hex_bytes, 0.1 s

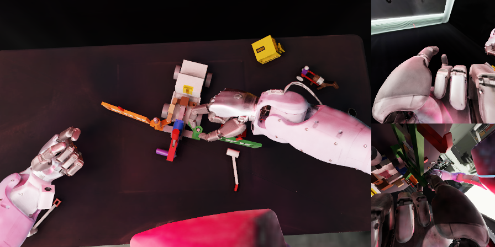R 32 805 150, -64 65 -40, 53 1 -85, 18, tips -49 -75 197, -46 -101 197, -28 -75 101, -8 -76 93, 11 -84 84. L -260 714 108, 61 -79 10, 58 53 62, 18, tips -46 82 193, -44 107 192, -28 79 97, -7 80 91, 12 87 82. Camera 946, 0 98 20, 100 0 0

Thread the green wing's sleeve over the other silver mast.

80F7FF80E800800800FFF800800800800800800800800800800800800800800800800800800800800800CA4800800800800800800800800800800800800800800800
